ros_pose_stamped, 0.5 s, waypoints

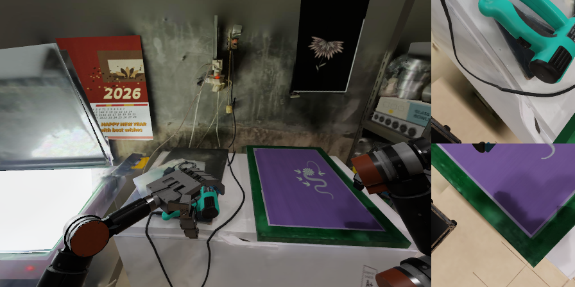R 613 -520 188, -16 39 -91, -10 91 41, 118, tips -101 -40 148, -148 -179 139, -119 -197 137, -91 -216 134. L 543 53 127, 5 -4 -100, 98 -18 6, 145, tips -105 36 147, -157 205 127, -127 223 126, -95 235 127. Base. Head 0 26. Camera 118 0 587, 90 0 -43, 0 -100 1
right_pose: {position: {x: 0.6132, y: -0.5201, z: 0.1877}, orientation: {x: 0.065, y: -0.974, z: -0.205, w: 0.068}}
right_gripper: {position: 0.1178}
right_thumb: {thumb_x: -0.1006, thumb_y: -0.0399, thumb_z: 0.1480}
right_index: {index_x: -0.1476, index_y: -0.1792, index_z: 0.1390}
right_middle: {middle_x: -0.1192, middle_y: -0.1971, middle_z: 0.1365}
right_ring: {ring_x: -0.0913, ring_y: -0.2157, ring_z: 0.1338}
left_pose: {position: {x: 0.5435, y: 0.0532, z: 0.1272}, orientation: {x: 0.767, y: 0.640, z: 0.007, w: 0.034}}
left_gripper: {position: 0.1446}
left_thumb: {thumb_x: -0.1049, thumb_y: 0.0360, thumb_z: 0.1470}
left_index: {index_x: -0.1571, index_y: 0.2049, index_z: 0.1270}
left_middle: {middle_x: -0.1275, middle_y: 0.2226, middle_z: 0.1257}
left_ring: {ring_x: -0.0948, ring_y: 0.2348, ring_z: 0.1266}
base: {forward: 0.0000, left: 0.0000, turn_left: 0.000}
head: {pan: 0.000, tilt: 0.459}

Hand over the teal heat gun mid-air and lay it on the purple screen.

right_pose: {position: {x: 0.6131, y: -0.5201, z: 0.1876}, orientation: {x: 0.065, y: -0.974, z: -0.205, w: 0.068}}
right_gripper: {position: 0.1195}
right_thumb: {thumb_x: -0.1012, thumb_y: -0.0402, thumb_z: 0.1479}
left_pose: {position: {x: 0.5435, y: 0.0533, z: 0.1270}, orientation: {x: 0.767, y: 0.640, z: 0.007, w: 0.034}}
left_gripper: {position: 0.1445}
left_thumb: {thumb_x: -0.1046, thumb_y: 0.0354, thumb_z: 0.1471}
left_index: {index_x: -0.1571, index_y: 0.2050, index_z: 0.1270}
left_middle: {middle_x: -0.1269, middle_y: 0.2217, middle_z: 0.1263}
left_ring: {ring_x: -0.0946, ring_y: 0.2345, ring_z: 0.1268}
base: {forward: 0.0240, left: 0.0068, turn_left: 0.009}
